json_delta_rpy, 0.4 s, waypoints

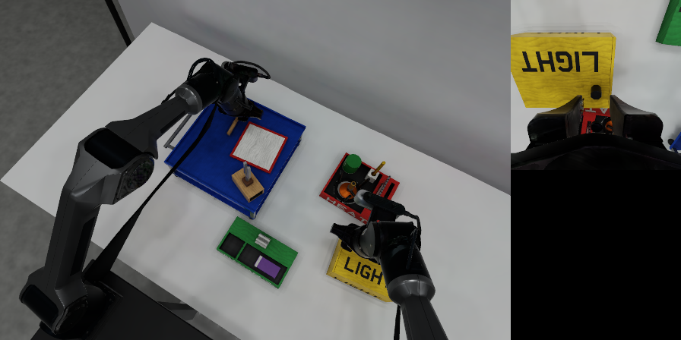R 399 -124 118, 18 1 -98, -11 99 -1, 33. L 558 281 104, 33 4 -94, -12 99 0, 27. Camera 167 1 835, 34 20 -92, 52 -86 0

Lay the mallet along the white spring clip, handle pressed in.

{"right": {"position": {"x": -0.2, "y": 0.5, "z": 0.4}, "rotation": {"roll": 0.2, "pitch": 0.0, "yaw": -0.1}, "grip": 0.34}, "left": {"position": {"x": 0.0, "y": 0.0, "z": 0.1}, "grip": 0.00}}
